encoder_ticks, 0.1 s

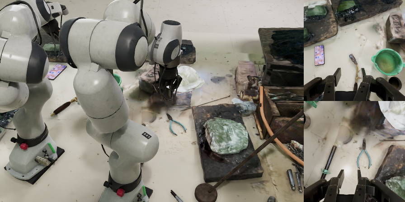R joints -5 -18 8 -149 3 131 -50, 410 -207 213, 0 1 -100, 77 -64 -1, 34. L joints 51 -52 -26 -156 -42 126 50, 400 348 358, 47 0 -88, -2 -100 0, 50. Camera -484 -583 1000, 68 34 -65, 45 -89 0
1991,1846,2135,353,2082,3534,1475,34,2625,1462,1747,272,1566,3482,2620,50

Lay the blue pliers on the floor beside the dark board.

done
